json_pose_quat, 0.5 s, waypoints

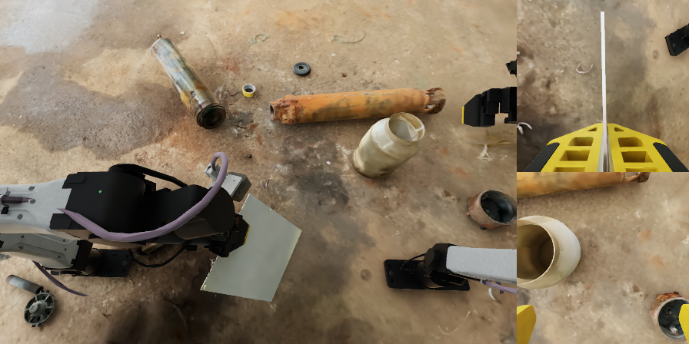R 275 -478 308, 45 0 -89, 0 -100 0, 94. L 39 28 252, 16 -54 -83, -39 -81 45, 1. Camera -83 -16 744, 45 3 -89, 4 -100 -1
{"right": {"position": [0.275, -0.478, 0.308], "rotation": [0.002, -0.973, 0.002, -0.230], "gripper": 0.094}, "left": {"position": [0.039, 0.028, 0.252], "rotation": [0.262, 0.941, -0.169, 0.134], "gripper": 0.001}}

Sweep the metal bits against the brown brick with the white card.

{"left": {"position": [0.022, 0.019, 0.244], "rotation": [0.258, 0.950, -0.123, 0.124], "gripper": 0.000}}
